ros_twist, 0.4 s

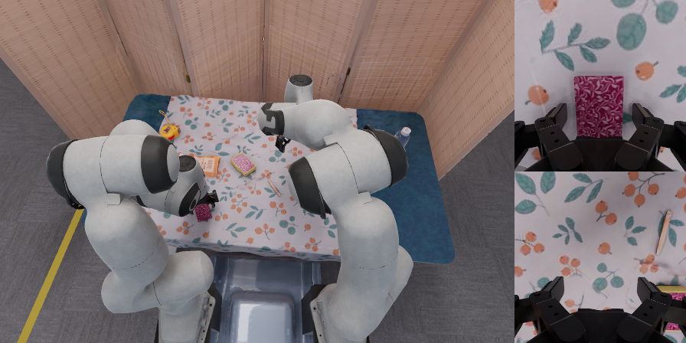R 565 -95 136, 0 0 -100, -67 74 0, 85. L 335 243 15, -1 0 -100, 35 -94 0, 75. Camera -136 12 1105, 51 2 -86, 3 -100 0

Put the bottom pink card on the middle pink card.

right_twist: {linear: {x: 0.000, y: 0.000, z: 0.000}, angular: {x: 0.00, y: 0.00, z: 0.00}}
right_gripper: {position: 0.085}
left_twist: {linear: {x: 0.001, y: 0.001, z: 0.003}, angular: {x: 0.00, y: 0.00, z: 0.00}}
left_gripper: {position: 0.050}
